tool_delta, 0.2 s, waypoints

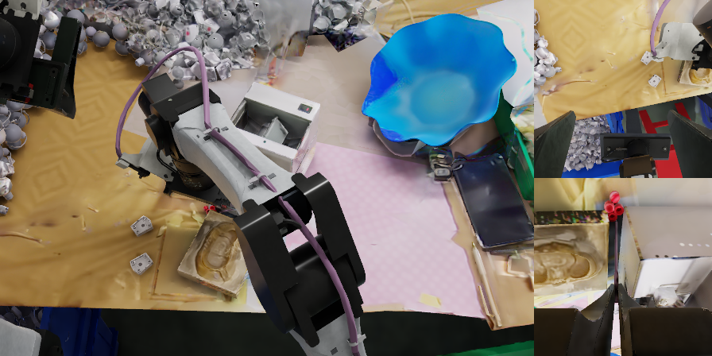R -58 736 422, 5 99 14, 33 -15 93, 3. L -277 485 422, 12 87 48, 97 0 -25, 87. Camera 802, 0 84 54, 100 0 0

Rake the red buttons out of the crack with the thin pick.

R516497503501502499497 L500500500
